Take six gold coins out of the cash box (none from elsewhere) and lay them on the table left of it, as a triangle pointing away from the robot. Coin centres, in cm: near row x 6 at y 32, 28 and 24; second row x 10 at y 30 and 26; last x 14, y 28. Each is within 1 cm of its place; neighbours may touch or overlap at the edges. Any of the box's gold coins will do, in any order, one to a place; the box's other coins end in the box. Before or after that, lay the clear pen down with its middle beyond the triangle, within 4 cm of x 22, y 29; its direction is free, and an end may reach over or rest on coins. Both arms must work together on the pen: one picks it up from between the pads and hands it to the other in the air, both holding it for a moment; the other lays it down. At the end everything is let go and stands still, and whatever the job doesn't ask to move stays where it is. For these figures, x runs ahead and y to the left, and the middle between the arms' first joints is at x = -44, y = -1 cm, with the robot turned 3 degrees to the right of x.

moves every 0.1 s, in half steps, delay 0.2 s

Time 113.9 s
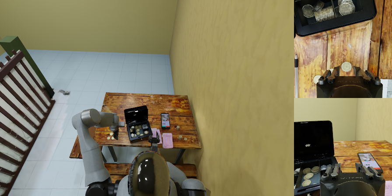C548 R525780405505529596600499495039e598776284 L443807399500600500503500400037e426656351

L458412492
L442412491
L433418487e449456438
L427422485e445464436
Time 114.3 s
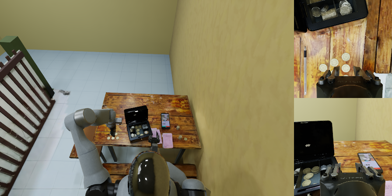C548 R525780405505529596600499495039e598776284 L437791399500600500502500400038e422647343

L429422487
L460454494
L488488499
L502502496
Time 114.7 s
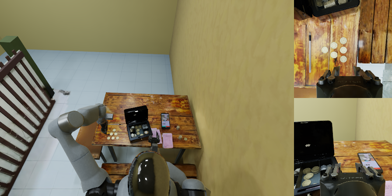C548 R525780405505529596600499495039e598776284 L424776397500600500503500400038e413640332

L502502496
hold
hold
hold
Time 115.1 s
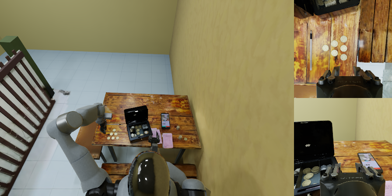C548 R525780405505529596600499495039e598776284 L423775397500600500503500400038e413639331

hold
hold
hold
hold
